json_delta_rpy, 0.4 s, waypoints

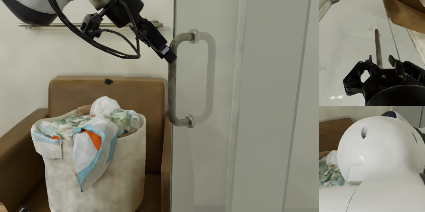R 466 100 328, 62 -26 -74, 40 92 1, 60. Camera -17 -487 441, 59 75 -29, 79 -62 0

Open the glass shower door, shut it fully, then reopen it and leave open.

{"arm": {"position": {"x": -41.8, "y": 13.0, "z": 48.9}, "rotation": {"roll": -1.1, "pitch": 0.2, "yaw": -0.3}, "grip": 0.70}}
